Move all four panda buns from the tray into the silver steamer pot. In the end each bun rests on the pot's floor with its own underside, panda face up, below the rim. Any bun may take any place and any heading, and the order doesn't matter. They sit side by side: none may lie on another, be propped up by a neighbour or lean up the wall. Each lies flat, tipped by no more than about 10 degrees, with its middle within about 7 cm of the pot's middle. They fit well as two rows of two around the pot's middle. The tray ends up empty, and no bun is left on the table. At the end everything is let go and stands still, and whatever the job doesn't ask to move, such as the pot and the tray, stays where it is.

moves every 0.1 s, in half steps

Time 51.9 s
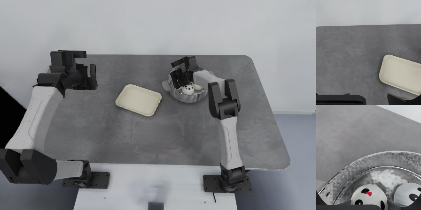C555 R526714433456572554580504560059 L418654382507567574600500490074

R498492506
R498496503
hold
hold
hold
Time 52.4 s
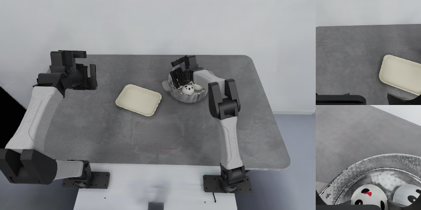C555 R526713434456571555580503560059 L418654382507567574600500490074

R500498500500500500516
R500496500500500500516
R499490502502500501510
R499486502
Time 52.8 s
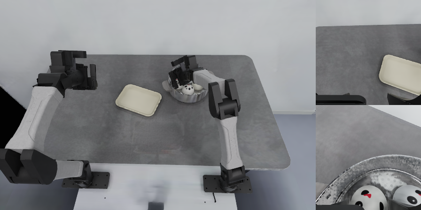C555 R526712434456571555580503560075 L418654382507567574600500490074

R498468503506500502500
R498450506509500502500
R498412506515500504500
R498372509521500505500
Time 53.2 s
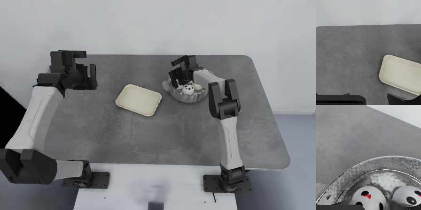C555 R526711434456571555580503560075 L418654382507567574600500490074

R519338484514506501500
R539314461508514499500
R564330433498520493500
R588364416487526488500
